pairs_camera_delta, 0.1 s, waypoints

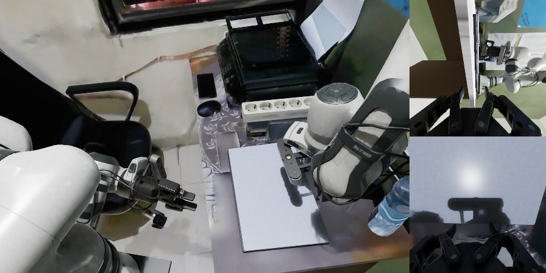R 309 138 762, 17 63 76, -11 -75 65, 89. L -35 190 769, 94 21 -27, -7 -66 -75, 57. Camera 704, -9 -66 -75

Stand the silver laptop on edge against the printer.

R: position x=+3 y=+0 z=+1 rotation rx=-0.1 ry=-0.4 rz=-0.3 | L: position x=+1 y=+0 z=+2 rotation rx=+0.0 ry=-0.2 rz=-0.2 grip=-1
